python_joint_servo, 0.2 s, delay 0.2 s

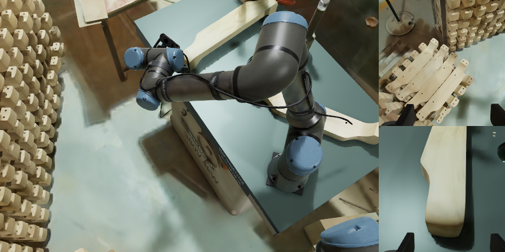R joints -90 -116 -97 -79 51 123, 529 -598 103, -32 -63 -70, -90 44 0, 87. L joints -46 -53 -109 -84 72 41, 373 357 435, 51 3 -86, 0 -100 -3, 87. Camera 241 174 1240, 13 -40 -91, -95 -31 0
right.servo_j([-1.578, -2.032, -1.685, -1.382, 0.892, 2.155])
right.gripper.move(0.087)
left.servo_j([-0.796, -0.924, -1.901, -1.474, 1.260, 0.710])
left.gripper.move(0.087)

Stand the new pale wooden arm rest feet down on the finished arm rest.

right.servo_j([-1.672, -2.147, -1.669, -1.314, 0.876, 2.184])
